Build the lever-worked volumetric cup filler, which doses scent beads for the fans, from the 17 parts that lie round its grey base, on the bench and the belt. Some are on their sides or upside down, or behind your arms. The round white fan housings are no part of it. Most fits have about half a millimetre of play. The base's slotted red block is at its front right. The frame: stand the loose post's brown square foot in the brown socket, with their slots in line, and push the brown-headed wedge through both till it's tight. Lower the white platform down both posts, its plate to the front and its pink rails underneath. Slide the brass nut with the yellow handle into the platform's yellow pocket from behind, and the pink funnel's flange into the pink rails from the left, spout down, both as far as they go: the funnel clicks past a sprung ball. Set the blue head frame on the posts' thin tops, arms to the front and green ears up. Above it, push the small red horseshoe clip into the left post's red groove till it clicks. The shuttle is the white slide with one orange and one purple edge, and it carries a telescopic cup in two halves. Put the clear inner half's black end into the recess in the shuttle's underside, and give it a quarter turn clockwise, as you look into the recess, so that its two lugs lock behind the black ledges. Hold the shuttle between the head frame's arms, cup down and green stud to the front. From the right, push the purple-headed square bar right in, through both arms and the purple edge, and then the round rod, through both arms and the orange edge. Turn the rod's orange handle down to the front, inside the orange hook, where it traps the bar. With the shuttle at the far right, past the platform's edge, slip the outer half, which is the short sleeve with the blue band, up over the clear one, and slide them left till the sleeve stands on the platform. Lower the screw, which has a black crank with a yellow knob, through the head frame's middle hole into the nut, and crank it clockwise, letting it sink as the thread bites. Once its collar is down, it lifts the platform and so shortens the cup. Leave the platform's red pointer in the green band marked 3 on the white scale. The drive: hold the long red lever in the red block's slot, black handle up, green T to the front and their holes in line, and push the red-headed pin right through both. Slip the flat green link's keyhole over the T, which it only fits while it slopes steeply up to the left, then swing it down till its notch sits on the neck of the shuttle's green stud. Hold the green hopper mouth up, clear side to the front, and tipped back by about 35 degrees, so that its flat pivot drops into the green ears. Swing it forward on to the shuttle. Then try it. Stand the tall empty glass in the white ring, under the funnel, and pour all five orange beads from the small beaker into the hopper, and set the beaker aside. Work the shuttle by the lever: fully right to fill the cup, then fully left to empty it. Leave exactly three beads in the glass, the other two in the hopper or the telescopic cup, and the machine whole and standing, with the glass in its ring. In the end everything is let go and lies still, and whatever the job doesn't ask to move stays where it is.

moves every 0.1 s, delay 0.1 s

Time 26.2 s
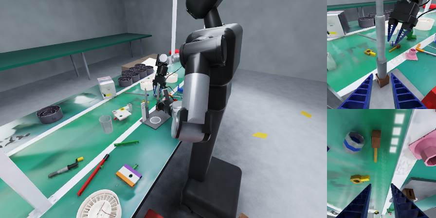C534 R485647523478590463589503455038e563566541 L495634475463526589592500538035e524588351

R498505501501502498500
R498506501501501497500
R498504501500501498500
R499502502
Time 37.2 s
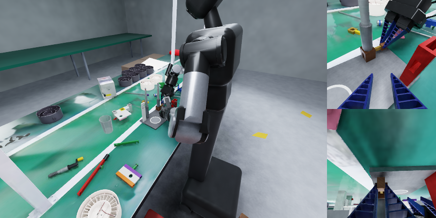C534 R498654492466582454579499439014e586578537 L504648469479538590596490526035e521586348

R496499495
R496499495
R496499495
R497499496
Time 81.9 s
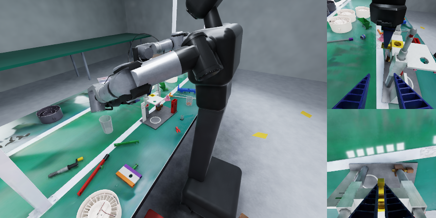C534 R474623476500600499561501579012e524543513 L459618457554538575583487446046e468554377

R504500497
R503500498
R502500499
hold
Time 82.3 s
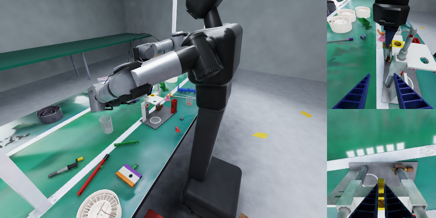C534 R475623475499600499561501579012e525543513 L459618457554538575583487446046e468554377

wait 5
R502500499500499499514
R502500499500499499510
R500501499500500500506
hold
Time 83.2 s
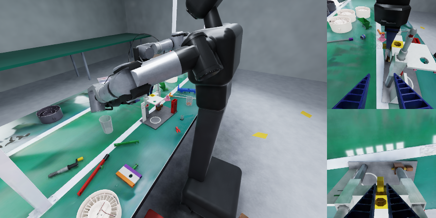C534 R476623475500600499560500580021e525543513 L459618457554538575583487446046e468554377

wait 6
R501490503
R501479505
R502476511499500501500
R504480516498499501500
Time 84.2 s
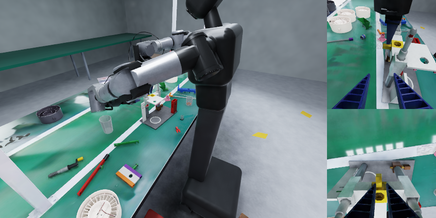C534 R476619477500600499561501580021e525541515 L459618457554538575583487446046e468554377

R509488525499498500518
R512494530499498500518
R509498520499499500510
R510503518499499500513
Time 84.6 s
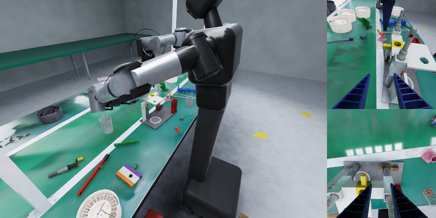C534 R479614487499600498559502581038e530538525 L459618457554538575583487446046e468554377

R514507524499498500512
R514507529499499500506
R515509525
R517513526500498500500
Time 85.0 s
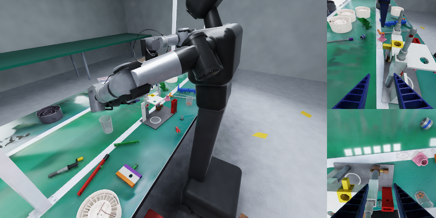C534 R484617497499600497557503582049e537539532 L459618457554538575583487446046e468554377

R517514527
R519515525500498500500
R520517524
R521518523501498500500
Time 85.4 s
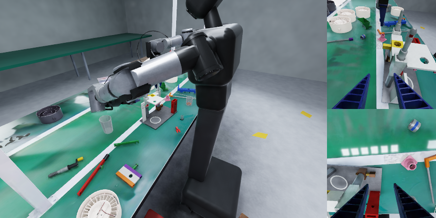C534 R491623507498600497555504583049e545541540 L459618457554538575583487446046e468554377

R521519522
R521520521501498499500e521513510
R520520520e519513508
R518519515500498499500
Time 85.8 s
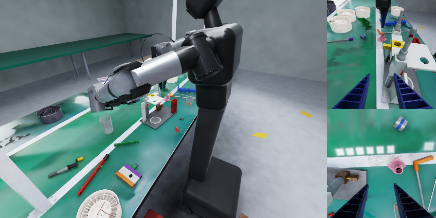C534 R499631517499600499553502585049e553545545 L459618457554538575583487446046e468554377

R515518514
R513516510
R510512508501499500500
R508510506
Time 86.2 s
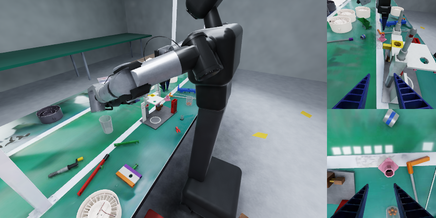C534 R505638522499600499551501586049e559548547 L459618457554538575583487446046e468554377

R506509505
R505508504
R504507504
R504506504
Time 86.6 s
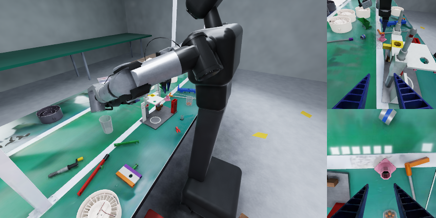C534 R507642523499600499550501586049e561549547 L459618457554538575583487446046e468554377

R504505504
R504505504501500499500
R503505504
R502504502
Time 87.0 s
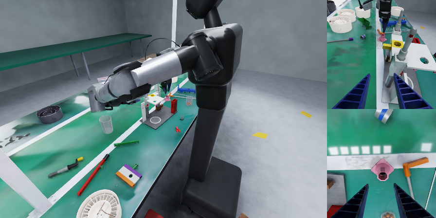C534 R508643525499600500550500586049e561550547 L459618457554538575583487446046e468554377

R502502501
hold
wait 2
R502510500
R502517500
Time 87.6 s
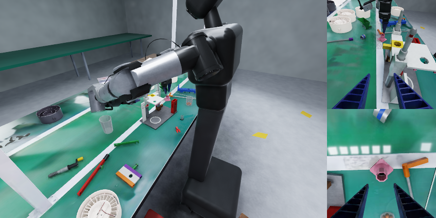C534 R508645525499600500550500586049e561550547 L459618457554538575583487446046e468554377

R504518499
R501509500
R501508500
R500509500
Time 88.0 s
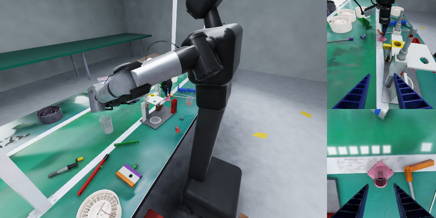C534 R509650525499600500550500586049e561553546 L459618457554538575583487446046e468554377

R501509500
R500507500
R500506499
R500506499
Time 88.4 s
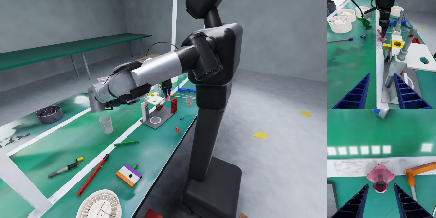C534 R509654525500600500550500586049e561555545 L459618457554538575583487446046e468554377

R500506500
R500506500
R501504500
R500502500500500500460
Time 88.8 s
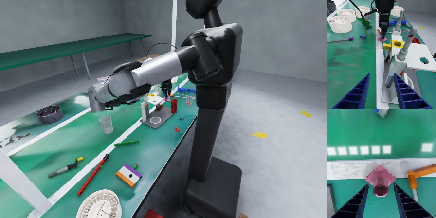C534 R509655525500600500550500586049e561556545 L459618457554538575583487446046e468554377

R500501500500500500460
R500500500500500500465
R500500499500500500473
R500500500500500500474
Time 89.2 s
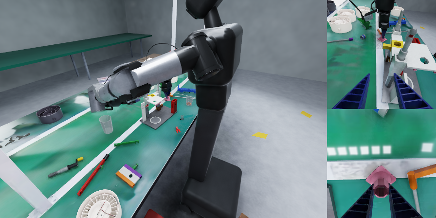C534 R509656525500600500550500586027e561556545 L459618457554538575583487446046e468554377

R500500499499500500474
hold
hold
hold
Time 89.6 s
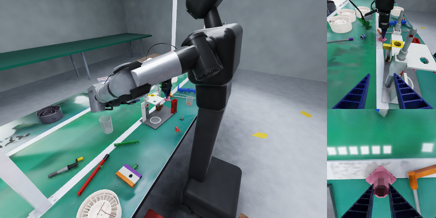C534 R509656525500600500550500587027e561556545 L459618457554538575583487446046e468554377

hold
R498491504502499501490 L501489511502496493500
R495482507504499502490 L501478523503492487500
R488478512507498505490 L502474526504492485493
R485480514508497506490 L502474525504492484493
R482484517510497507490 L501475523504493484500
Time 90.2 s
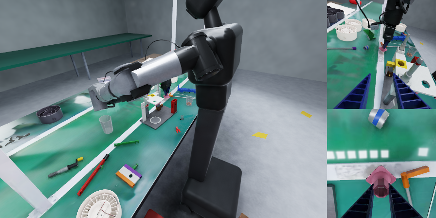C534 R506649529495600507549497587027e561552546 L458609466552525582585473455042e468555378

R478486520512496509490 L501475522504493484500
R476487520513495510490 L500474520504493483500
R474487520514495511490 L500474519504494483500
R472486517513495512490 L499475518503495483500
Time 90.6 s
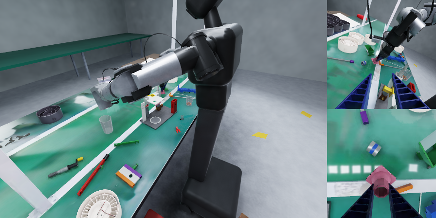C534 R497644538481595524545487588027e561550547 L458597475547508588581455462040e468556379

R471486514512495512490e500506498 L499475517503496483500
R483491507507497507490e500507498 L500485510502498491500
R483490503506497507490 L499485509503498490500
R472483508511496512490 L496478512503496484500
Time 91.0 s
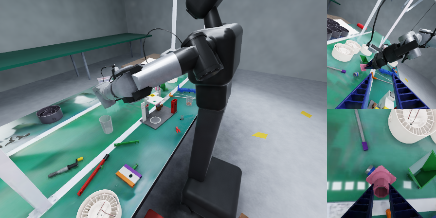C534 R487639543466587537543480588027e560551546 L457588481542496591572441464040e469557380

R469479505511495514490 L496475513503497483500
R470478502511494513490 L496475511504497483500
R470476499510494514490 L495476511504498483500
R470475496509494514490 L496478511503499484500
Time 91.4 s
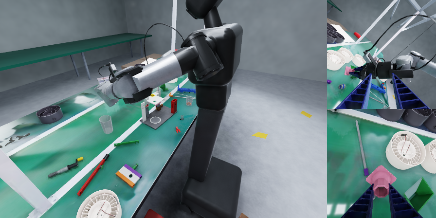C534 R474630547447571547542473587027e559552546 L455578486535482592557426464040e469558381

R473474494509494514490 L497481511503498487500
R476475491508494513490e500510496 L499482511503499490500
R485484493505496508490e501509497 L501490508502500493500
R486482492504496509490 L501492509501500495500
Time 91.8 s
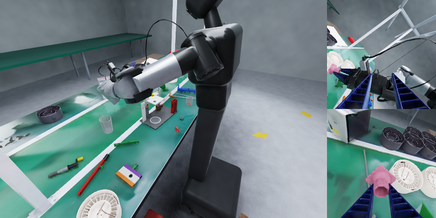C534 R463619545431553550540470587027e559555544 L453570490529473592544418462040e469559382

R481474489506495512490 L501490512501500495500
R486482489505496509490 L502491510501500496500
R488482488504496509490 L502496504
R486476486505495512490
